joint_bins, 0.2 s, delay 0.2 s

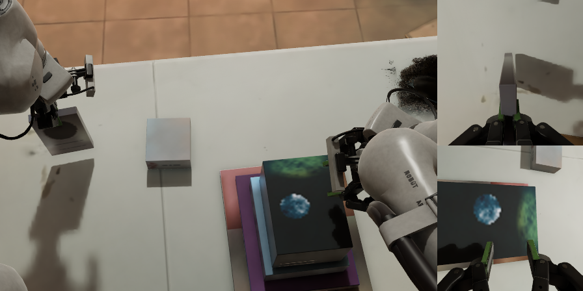R joints -24 -26 28 -149 50 130 -120, 445 -187 263, 21 42 -88, 97 2 24, 50. L joints 13 26 -12 -98 7 123 84, 662 334 179, 0 0 -100, -99 -12 0, 13. Camera 127 47 1104, 43 -4 -90, -9 -100 0

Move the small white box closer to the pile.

132 146 138 142 126 137 139 10 124 108 123 98 125 140 123 0
